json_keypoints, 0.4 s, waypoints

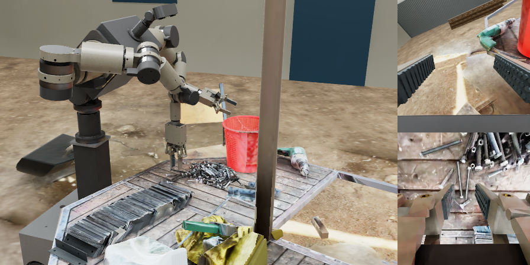R 274 -57 67, 0 0 -100, 96 -28 0, 30. L 370 464 172, 94 3 -34, -9 -94 -32, 76. Camera 966 -1674 852, -32 88 -34, 94 34 0
{"right": {"points": [274.3, -56.9, 186.9, 250.1, -49.7, 67.0, 298.0, -63.9, 66.9]}, "left": {"points": [257.4, 460.5, 212.8, 366.0, 419.4, 156.0, 374.2, 509.5, 187.0]}}

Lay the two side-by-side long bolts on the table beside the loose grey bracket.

{"right": {"points": [273.2, -56.7, 137.9, 248.7, -49.3, 18.0, 297.2, -63.7, 17.9]}}
